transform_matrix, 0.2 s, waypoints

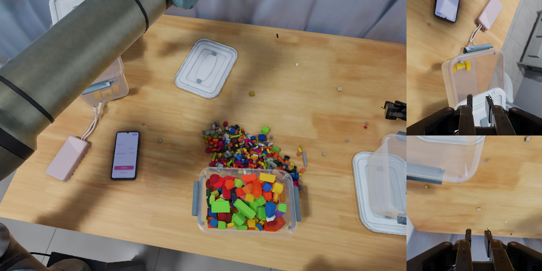R 594 -431 202, 70 10 -70, -14 99 0, 22. L 649 353 286, -7 54 -84, -35 78 53, 21. Camera 151 3 804, 41 8 -91, 17 -98 0
right matrix: -0.697 -0.141 0.704 0.594 -0.099 0.990 0.101 -0.431 -0.711 0.001 -0.704 0.202; gripper: 0.022
left matrix: -0.935 -0.347 -0.069 0.649 -0.328 0.777 0.538 0.353 -0.133 0.526 -0.840 0.286; gripper: 0.021

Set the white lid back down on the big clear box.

right matrix: -0.697 -0.139 0.704 0.593 -0.098 0.990 0.099 -0.432 -0.711 0.000 -0.704 0.202
left matrix: -0.938 -0.311 -0.154 0.658 -0.329 0.657 0.678 0.360 -0.110 0.686 -0.719 0.261; gripper: 0.022
